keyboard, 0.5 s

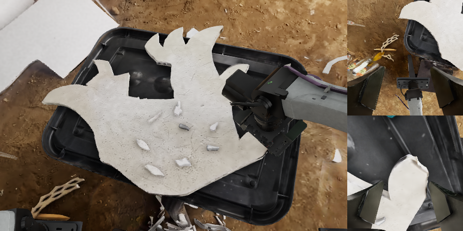R 176 661 252, 27 94 19, 65 -4 -76, 86. L -438 407 292, 2 88 47, 100 -1 -3, 87. Camera 709, -7 90 44, 100 8 0

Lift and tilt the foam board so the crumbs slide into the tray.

R> s1 x3
